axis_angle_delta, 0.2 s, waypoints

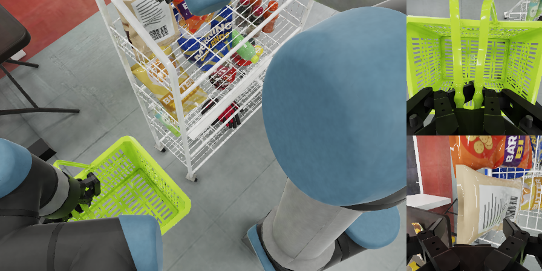R 670 -319 1123, 52 2 -85, -85 -1 -52, 85. L 388 112 1036, 0 0 -100, 0 -100 0, 0. Camera 152 1 1652, 26 -25 -93, -70 -71 -1

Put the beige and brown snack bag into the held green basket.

right position: 1.4 0.1 -0.9; rotation: -0.68 -0.56 -0.47 0.9
left position: 0.0 0.1 0.1; rotation: -0.35 -0.71 -0.61 0.2; gripper: 0.0
